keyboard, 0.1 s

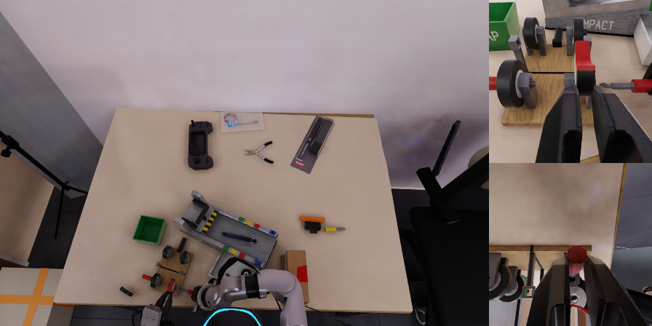R -165 1057 114, -56 81 17, -28 1 -96, 12. L -242 1042 107, 28 28 92, 95 1 -30, 12. Camera 1099, 0 88 48, 100 1 0

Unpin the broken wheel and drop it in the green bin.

R> x12 L> a4 r11 w2 j1 x12
